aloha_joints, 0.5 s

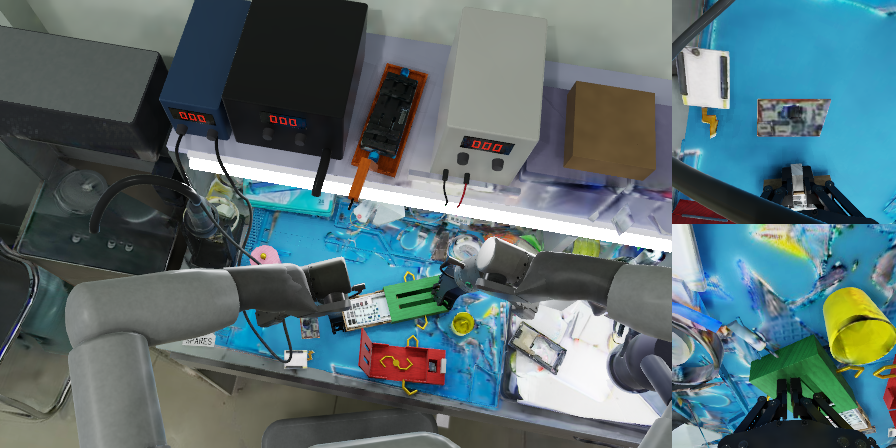R joints 89 47 -126 -97 -113 -34 -15, 397 -177 85, 11 25 -96, -92 39 0, 4. L joints -87 13 123 -86 105 -51 12, 368 21 66, 1 -7 -100, 99 13 0, 10. Camera 127 42 1163, 37 -3 -93, -8 -100 0
[-1.526, 0.227, 2.154, -1.497, 1.829, -0.893, 0.203, 0.14, 1.552, 0.817, -2.196, -1.686, -1.965, -0.600, -0.257, 0.06]

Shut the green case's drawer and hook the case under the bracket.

[-1.496, 0.010, 2.136, -1.293, 1.754, -0.916, 0.221, 0.00, 1.549, 0.814, -2.198, -1.683, -1.966, -0.600, -0.257, 0.08]
